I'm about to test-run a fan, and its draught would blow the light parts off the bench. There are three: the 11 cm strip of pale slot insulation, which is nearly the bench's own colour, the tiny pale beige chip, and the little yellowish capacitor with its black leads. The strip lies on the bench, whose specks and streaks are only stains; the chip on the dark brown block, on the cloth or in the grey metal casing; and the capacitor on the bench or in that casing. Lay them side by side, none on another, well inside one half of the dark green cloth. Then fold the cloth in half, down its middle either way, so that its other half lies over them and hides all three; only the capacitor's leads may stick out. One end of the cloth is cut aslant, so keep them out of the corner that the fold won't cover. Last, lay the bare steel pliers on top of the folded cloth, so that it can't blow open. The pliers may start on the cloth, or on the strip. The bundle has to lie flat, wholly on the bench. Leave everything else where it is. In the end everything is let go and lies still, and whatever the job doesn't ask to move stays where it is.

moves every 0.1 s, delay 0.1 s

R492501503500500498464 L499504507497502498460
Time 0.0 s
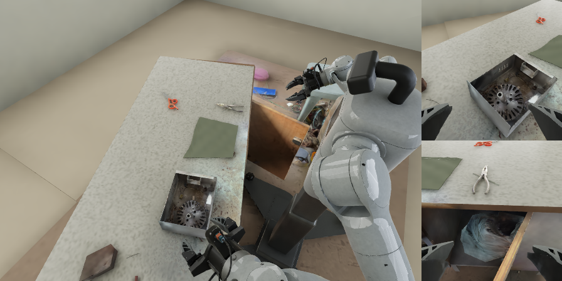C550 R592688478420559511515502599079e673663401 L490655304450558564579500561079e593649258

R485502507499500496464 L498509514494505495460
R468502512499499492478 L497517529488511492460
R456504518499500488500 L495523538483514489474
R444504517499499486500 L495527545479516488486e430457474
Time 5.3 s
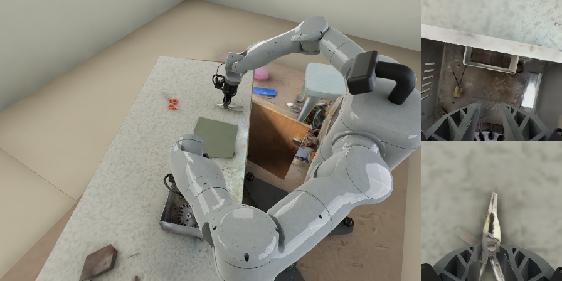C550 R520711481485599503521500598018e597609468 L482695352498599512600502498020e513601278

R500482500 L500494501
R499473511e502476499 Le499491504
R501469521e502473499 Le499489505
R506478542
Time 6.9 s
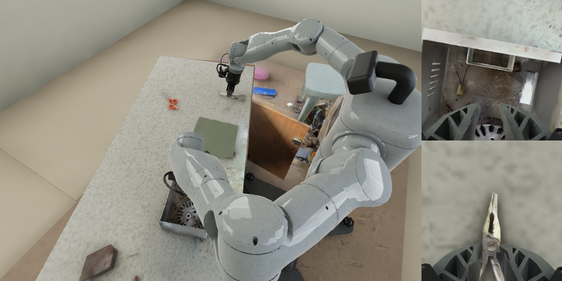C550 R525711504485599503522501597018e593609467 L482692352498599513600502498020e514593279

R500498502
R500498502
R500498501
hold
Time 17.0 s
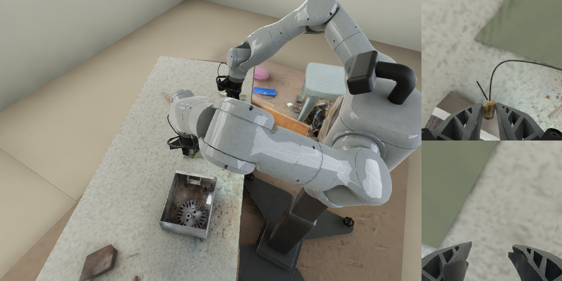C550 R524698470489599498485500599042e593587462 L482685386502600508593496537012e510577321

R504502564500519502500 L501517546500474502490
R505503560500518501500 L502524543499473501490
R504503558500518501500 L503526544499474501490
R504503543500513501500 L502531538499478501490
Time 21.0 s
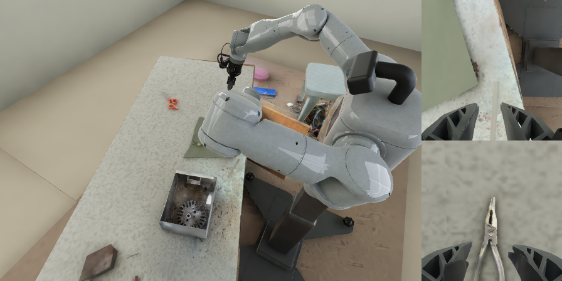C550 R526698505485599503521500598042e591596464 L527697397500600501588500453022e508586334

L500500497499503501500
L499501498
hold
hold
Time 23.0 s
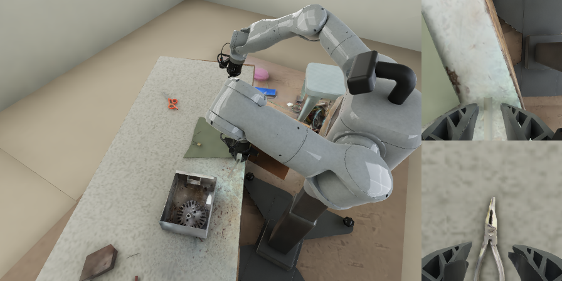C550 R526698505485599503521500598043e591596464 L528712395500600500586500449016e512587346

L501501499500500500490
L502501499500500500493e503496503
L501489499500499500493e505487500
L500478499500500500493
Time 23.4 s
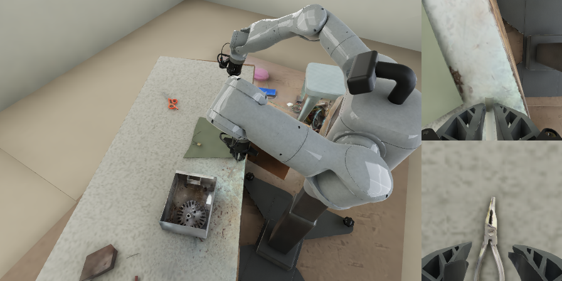C550 R526698505485599503521500598043e591596464 L528711395500600500587500450007e513586345

L492456501500496500493
L486442502500492500493
L472440501503489500493
L465446496505488500493e512464464
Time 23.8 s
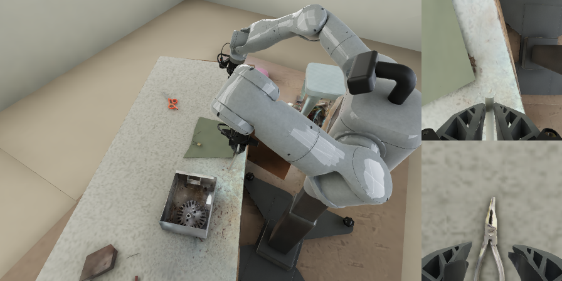C550 R526698505485599503521500598043e591596464 L525694395501600499590499457007e515575338

L452467486508486499493e504478458
L444484479510486498493
L441497472510485497493
L441499474511485498493
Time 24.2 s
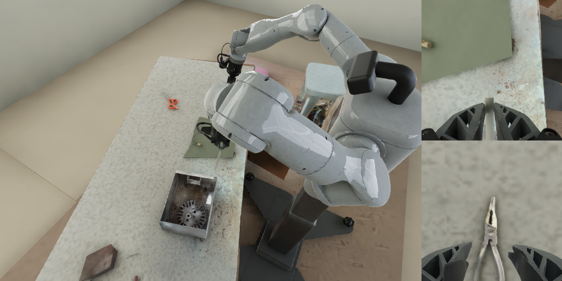C550 R526698505485599503521500598043e591596464 L506683389503599511597500474007e515569321

L443500474511486498493
L444499475511486499493
L457499481508489500493e495516468
L469499486506493500493e497514477
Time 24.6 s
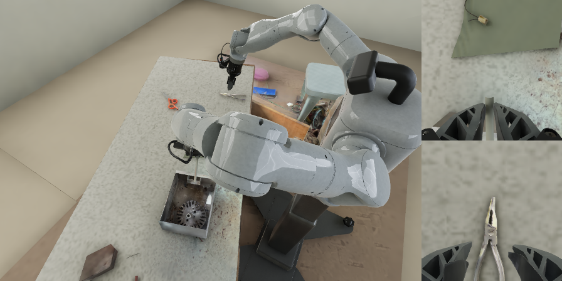C550 R526698505485599503521500598043e591596464 L484683380502596527600500493007e512573306

L487500495503497499493
L494500498
hold
hold
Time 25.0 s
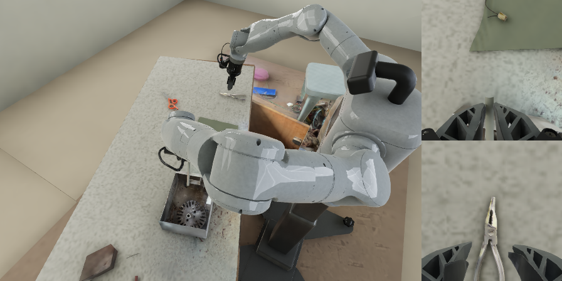C550 R526698505485599503521500598043e591596464 L478683377501595530600500497007e512577300

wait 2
L500501496505500500493
L500504492510500500493
L500508484515499499493
L500508482518499499493
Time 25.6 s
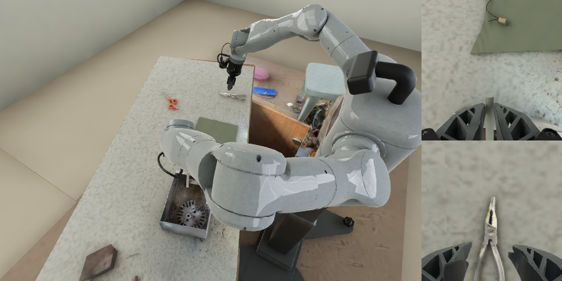C550 R526698505485599503521500598043e591596464 L478684375501592540600500497007e512580294

L500509479518499499493
L501509480518499499493
L501513478514499499493
L501516475509499499493
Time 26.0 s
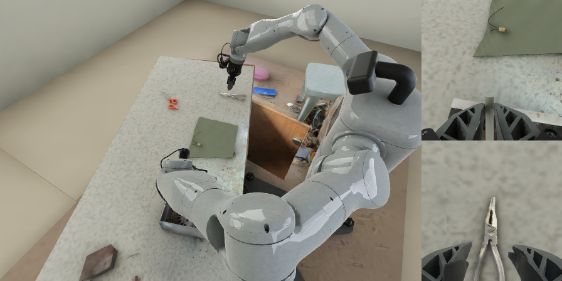C550 R526698505485599503521500598043e591596464 L477687368501579562600501497008e516589277

L499516478501499499493
L499516481494499500493e502506495
L499513488490500500493e497499504
L500511493489500500493
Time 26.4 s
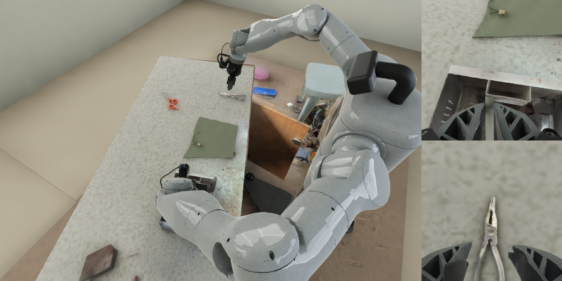C550 R526698505485599503521500598043e591596464 L477694359501580561600500498008e518593273

L499509494489501501493
L500509494489500500493
L499509493491500500493
L498508494493500500493
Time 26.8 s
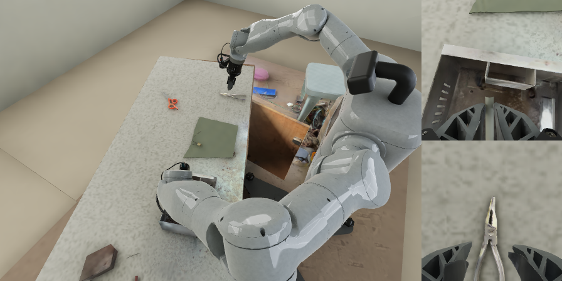C550 R526698505485599503521500598043e591596464 L477698356501588548600500497008e516591277

L495505495498500500493
L495501498504500500493
L494500498506500500493
L495500497505499500493
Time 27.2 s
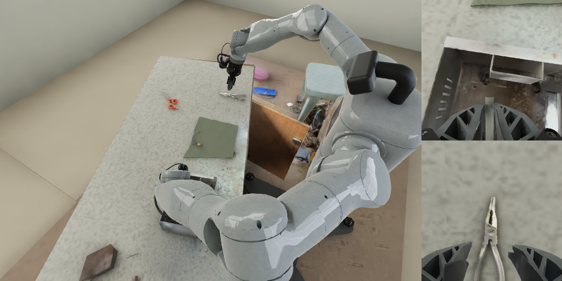C550 R526698505485599503521500598043e591596464 L475699355502588547600500497008e515591278

L497498500507499500493
L499496502509500500493
L499495503509500500493
L500495503510500500493
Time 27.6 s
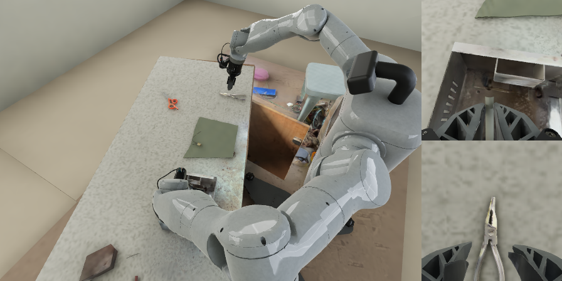C550 R526698505485599503521500598043e591596464 L474698356502582557600500497008e516594275

L500495504510500500493
L500495504510499499493
L500494505511499499493
L500494505511499499493
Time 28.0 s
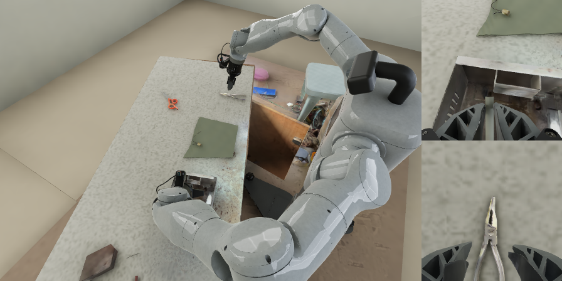C550 R526698505485599503521500598043e591596464 L475695358502573568600500497008e518597271

L500495505511500500493
L500495505511500500493
L500496505510499499493
L500496506510499499493
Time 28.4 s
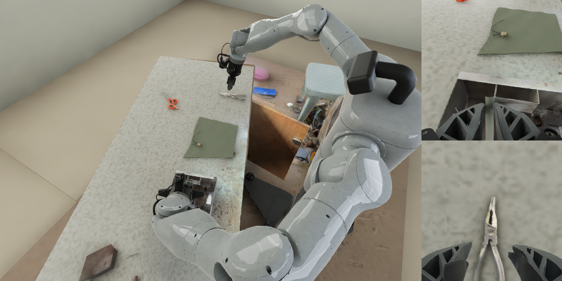C550 R526698505485599503521500598043e591596464 L475693360502561579600500497008e519601269

L500497507510500500493
L500498506509500500493
L500500503504500499493
hold
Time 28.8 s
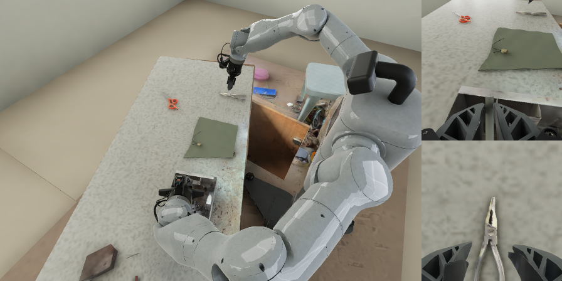C550 R526698505485599503521500598043e591596464 L475691363502550586600500497008e518603270

L500494501497500500493
L500486502495500500493
L500476507488500501493e511491489
L500473510479500501493e507483496
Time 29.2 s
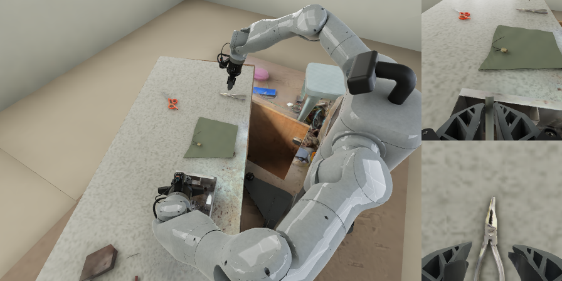C550 R526698505485599503521500598043e591596464 L475689363503557582600499498008e519601269

L500471514475501503493
L500477512471502503493
L501486505469501503493
L501491500467501504493
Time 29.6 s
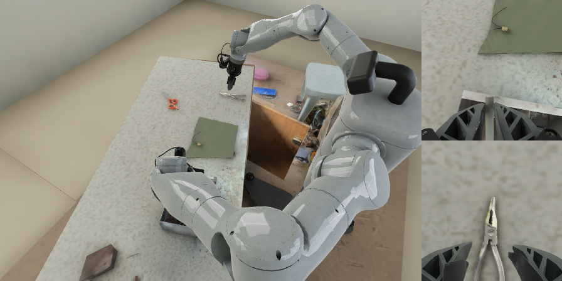C550 R526698505485599503521500598043e591596464 L475681366501585553600499498008e517590276

L502495496469501503493
L500496495470501503493
L500499494478500502493
L500500497485500502493
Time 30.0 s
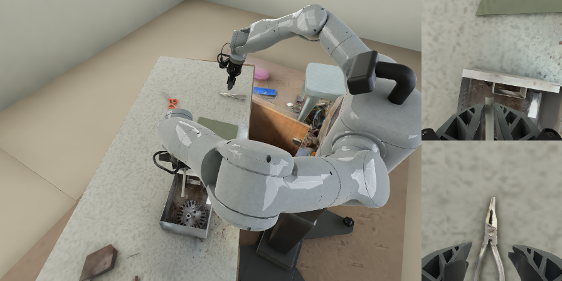C550 R526698505485599503521500598043e591596464 L475680364498599512600502497008e513576296

L500501498493499501493
hold
hold
hold
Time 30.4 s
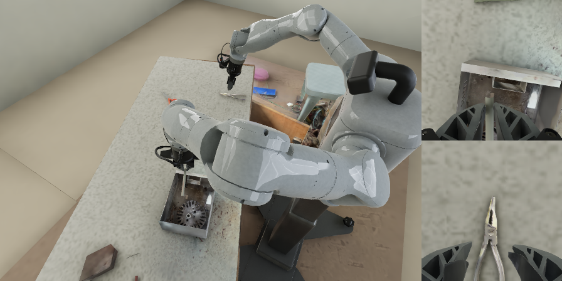C550 R526698505485599503521500598043e591596464 L476680363497600503600503497008e512574304

L502501509500501501493
L504502520
L509505541501503503493
L512507556502504504493e496500543
L517508566503505504493e499501553
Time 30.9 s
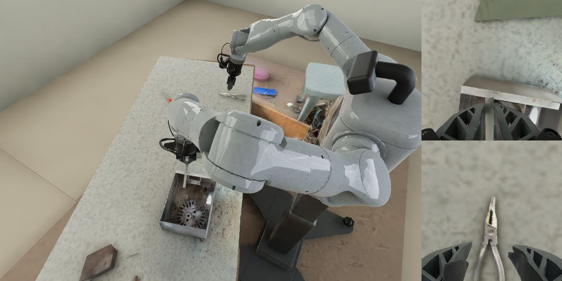C550 R526698505485599503521500598043e591596464 L478681375494600504600506496008e511575311

L515508568502505506493
L516511569502505505493
L516513570502505504493
L515516569502505504493
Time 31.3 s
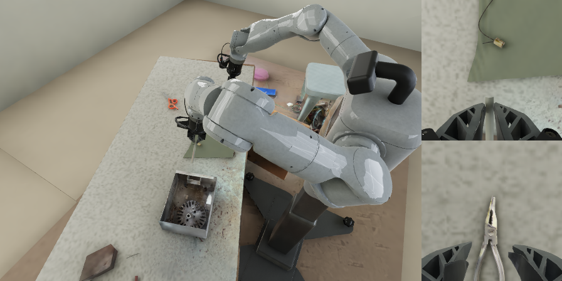C550 R526698505485599503521500598043e591596464 L484685402487599508598514490008e512578333

L515519569502506504493e518521561
L514523567501506503493e524526562
L510524566500506504493
L508529557501504503493
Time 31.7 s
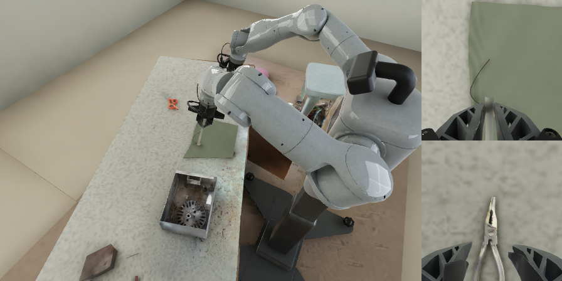C550 R526698505485599503521500598043e591596464 L490692430483598511596519482008e519588356

L508534548501503502493
L503533525
L501529510
L498520501
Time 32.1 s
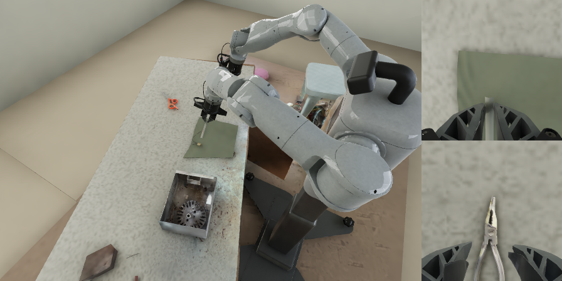C550 R526698505485599503521500598043e591596464 L493705445481597512595521478008e527604370

L500514501
L500506501e505501504
L500502500e504497503
L498499500
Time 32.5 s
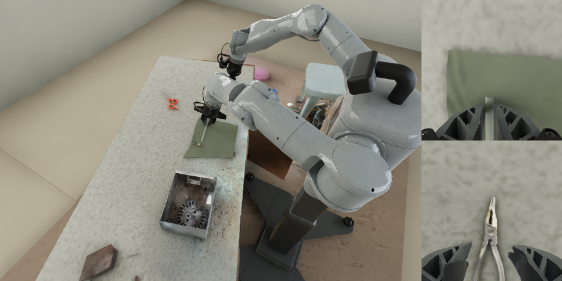C550 R526698505485599503521500598043e591596464 L493710446482597512595521479008e528609372

L498499500
hold
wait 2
L500499500500500501514
L500499500500500500512
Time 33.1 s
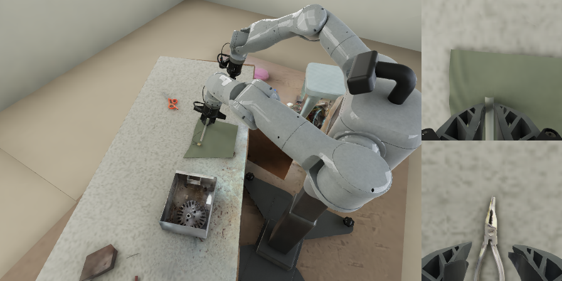C550 R526698505485599503521500598043e591596464 L493709446481597512595522478008e528608372

L501490500500500500509
L499481500
L498466496
L498457490
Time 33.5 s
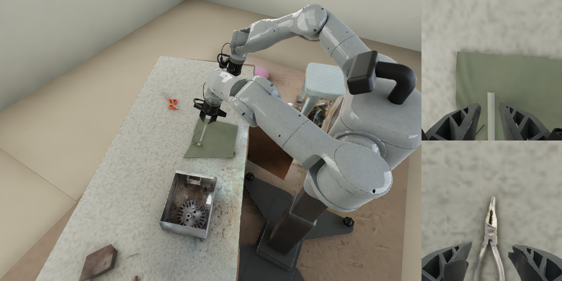C550 R526698505485599503521500598043e591596464 L493704446481597513595522478018e528603370

L493463472499500498500
L491476454498499497500
L489484439497498496500
L491485436497499496500
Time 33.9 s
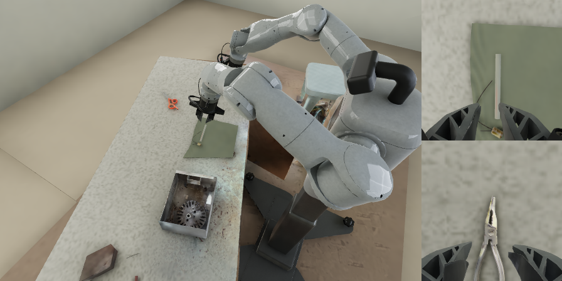C550 R526698505485599503521500598043e591596464 L490692432483598511596518479018e522588360

L488486433497499497500
L488486433498499496500
L489486432498498496500
L488486433497498496500
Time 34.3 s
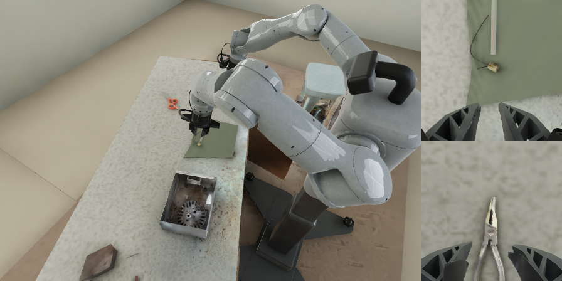C550 R526698505485599503521500598043e591596464 L485686406489599507597512480018e517575342

L489489433497498496500
L488492433498498496500
L489496432497498496500
L488498431497498496500
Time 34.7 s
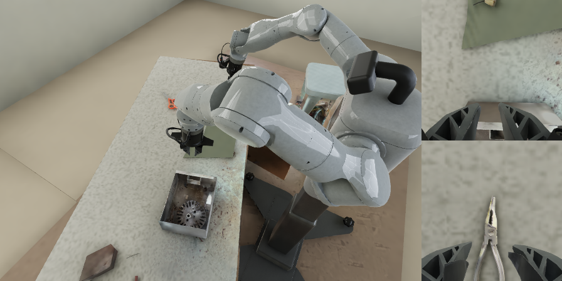C550 R526698505485599503521500598043e591596464 L480682379495600503598506481018e516568324

L490500439498498496500e499500456
L491500446498497497500e499503460
L496506467
L498511483
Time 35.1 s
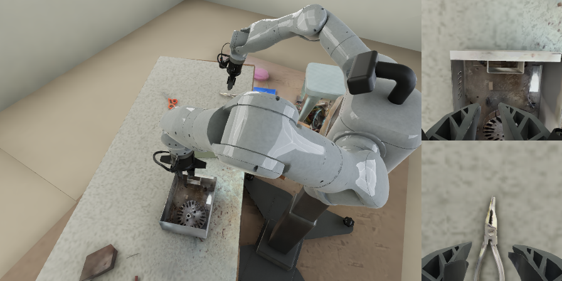C550 R526698505485599503521500598043e591596464 L476683356499600500599501483018e516567310

L500508494
L501504497
hold
hold
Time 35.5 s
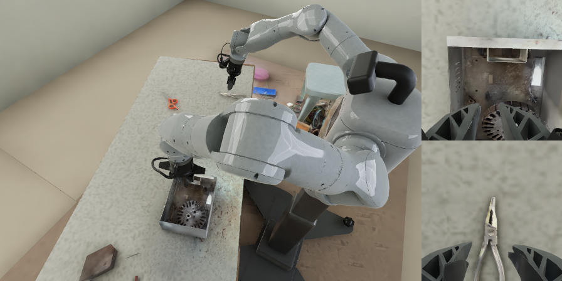C550 R526698505485599503521500598043e591596464 L475685353499600500599501484018e515569308

L501509500
L501518500500498499500
L502530500
L500537500
L502541500
